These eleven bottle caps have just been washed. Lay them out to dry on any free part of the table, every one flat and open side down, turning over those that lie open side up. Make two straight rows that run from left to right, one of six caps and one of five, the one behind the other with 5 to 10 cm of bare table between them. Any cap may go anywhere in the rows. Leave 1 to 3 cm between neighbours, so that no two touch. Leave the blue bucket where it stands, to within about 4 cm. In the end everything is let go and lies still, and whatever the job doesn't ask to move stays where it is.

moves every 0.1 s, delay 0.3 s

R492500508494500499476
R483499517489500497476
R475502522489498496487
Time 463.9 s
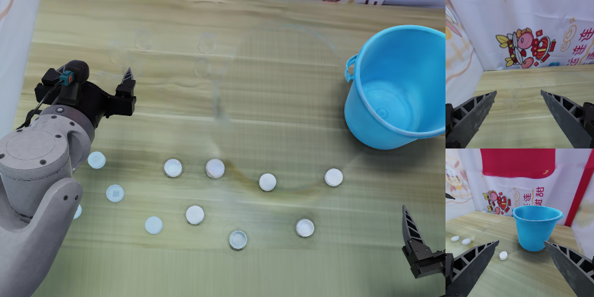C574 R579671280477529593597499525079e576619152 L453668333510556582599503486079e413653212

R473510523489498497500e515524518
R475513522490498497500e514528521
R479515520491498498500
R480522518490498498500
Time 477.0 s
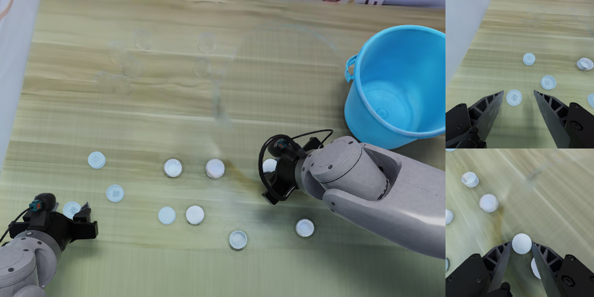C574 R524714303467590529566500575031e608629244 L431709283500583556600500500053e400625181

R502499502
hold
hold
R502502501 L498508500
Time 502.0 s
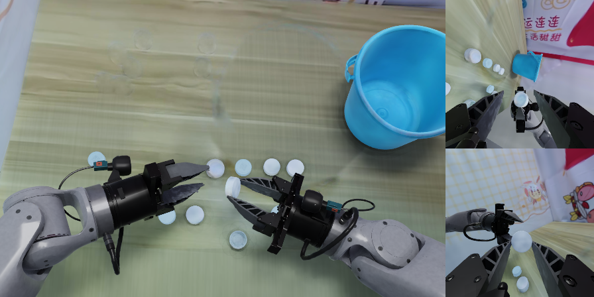C574 R503680286409498541538534586033e611635220 L493680289588534534524408529053e402641199

R495513498497502491490 L477515508504500512500
R495512498497502491490 L477515508503500512500
R495517498495502488490 L472518509503500516500
R495512498496501491490 L476513509503499513500
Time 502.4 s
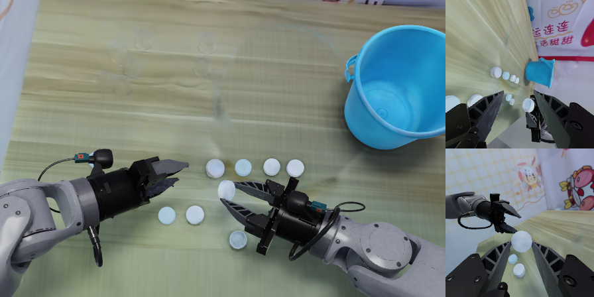C574 R501686285412515544547533582033e612634220 L483687293579550536543413525053e398637201

R497512498497502491490 L476511509503500512500
R497516498496503488490 L471514509503500515500
R496512497497502491490 L475511509503500513500
R497511497496502490490 L476510509504500514500
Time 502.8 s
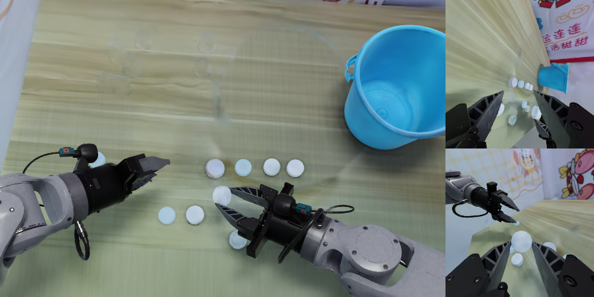C574 R500693284416530545553531579033e612635220 L474693296569561539557421522053e396634202

R500517496494503486490 L470513511504500518500
R499514496495502486490 L470512510504500519500
R499514496495502486490 L472510510505500519500
R499512497494503486490e489515499 L475509508505501519500
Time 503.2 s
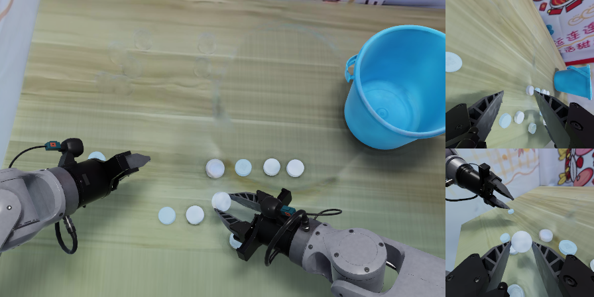C574 R500700283425548545561525575033e611636220 L463698299555573542573434519053e394632204

R499511497494503486490e486518498 L477509507504501520500
R498510497494504486490 L479508507504500520500
R498509497495503487490 L483506507505500517500
R496502499497501493490 L492503504503501510500
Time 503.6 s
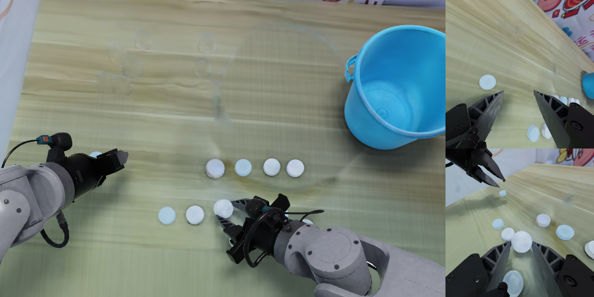C574 R501708281442569542570516570033e607641221 L449704303528584547591461515053e393631207

R497502502497502493490 L493503502502501509500
R500505502497502491490 L491503504503500511500
R497503501498502493490 L493504503503500510500
R498502502498502495490 L497503502502500507500
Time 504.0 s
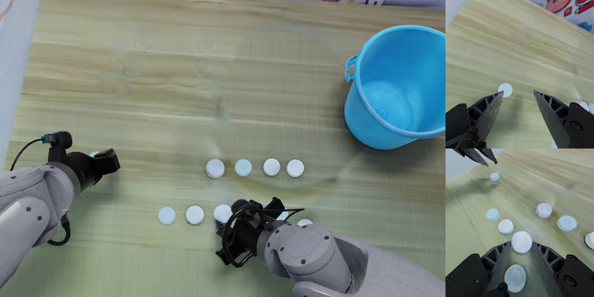C574 R502711279454580539573509567033e602646221 L443706305513585551596477513053e394632208

R498502501498501496490 L497503501501500506500
R499502501499501496490e496502512 L498503502501500505500
R500503501499501496490e497500515 L498504502501500505500
R501502503499500496490 L497504501501500505500
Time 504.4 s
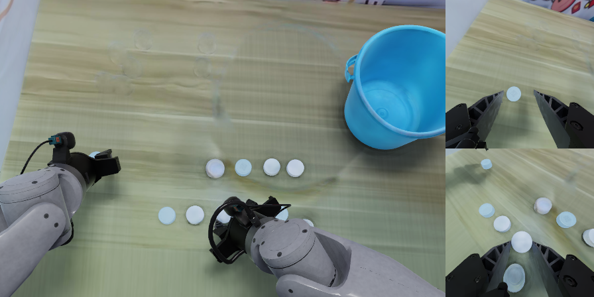C574 R502713279463585537576504565033e597651222 L440707306502584553599490513053e395634209

R501502503499501495490 L497504501501500505500
R499502501499501496490 L498504501501500505500
R498501500e499499511 L500503500
R499500500e503496511 L501501500
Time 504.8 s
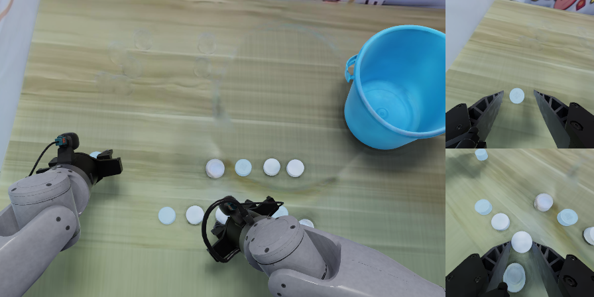C574 R502714279469588535576501564033e595652226 L439709307495584555599497513053e396636210

R502499504
R502499503
hold
hold
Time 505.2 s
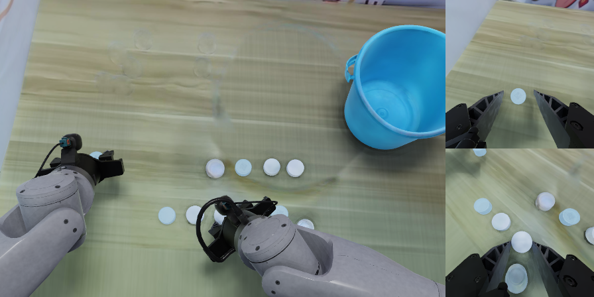C574 R501714279471589535577500564033e593652228 L438709307493583555599500513053e397637210

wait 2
R500502500 L499508500
R499505499 L498516501
R499504499500500500522 L500516500
R499502500500500500522e503494512 L500511500
R499498500500500500519e504493515 L501505500500500499460
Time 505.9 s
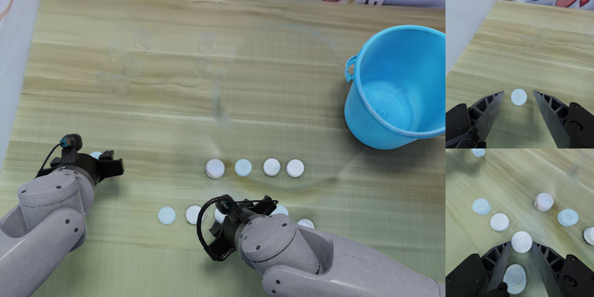C574 R502715279471589535577500564033e594652229 L438711307492583556599500513053e398638210

R502495503 L501502500500500500460
R502486501501495500500 L501500500501500500460
R502480497501489501500 L501500500500500500469
R506481494501486501500e522473518 L504489499500505500469
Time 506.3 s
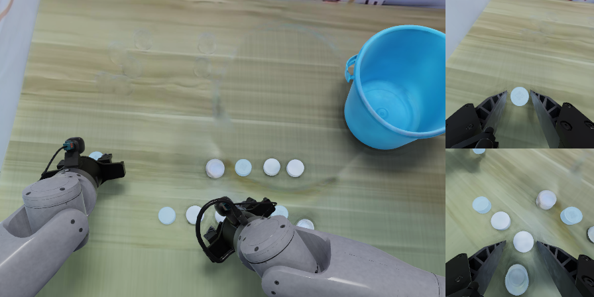C574 R501715279471589535577500564054e595649233 L438715307493583555599500513031e398639211

R510485491501484500500e525468519 L508478499500510499469
R512490493502485500500 L517475499500512500490
R512495495502487500500 L526477499500511500490
R510498494501490500500 L529480499501510499490
